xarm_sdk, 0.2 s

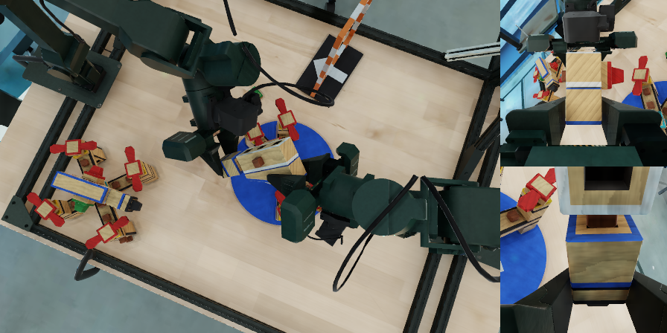R 93 -51 196, 64 48 -59, 76 -31 57, 31. L 82 43 267, -2 -87 -50, -74 35 -58, 31. Camera 158 31 766, -14 -7 -99, -38 93 -1
right.set_servo_cartesian([93.1, -51.2, 196.1, 136.2, -34.6, 96.1])
right.set_gripper_position(331)
left.set_servo_cartesian([81.6, 43.5, 266.6, -130.6, -40.2, -152.2])
left.set_gripper_position(334)

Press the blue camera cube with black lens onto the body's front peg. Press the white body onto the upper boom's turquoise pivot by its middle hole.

right.set_servo_cartesian([93.3, -49.2, 196.2, 133.3, -35.4, 94.8])
right.set_gripper_position(220)
left.set_servo_cartesian([82.8, 44.1, 266.1, -130.1, -40.3, -152.6])
left.set_gripper_position(221)
